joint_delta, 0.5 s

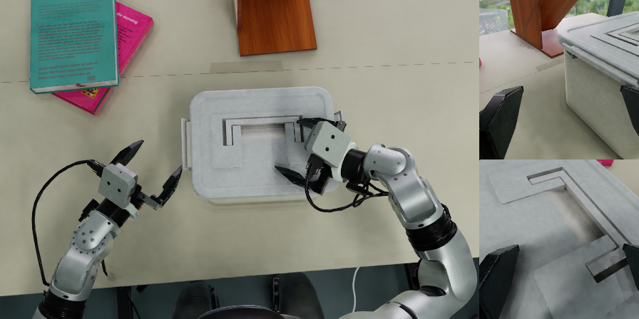R joints -41 -62 8 -15 47 45 42, 315 -92 159, 46 75 -46, 87 -48 9, 82. L joints -9 53 1 -33 -55 25 -11, 310 132 141, 79 -59 -15, -60 -80 2, 79. Camera 78 7 918, 28 -1 -96, -5 -100 0

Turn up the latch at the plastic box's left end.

R497498504500502514496500 L496500498495500499505501
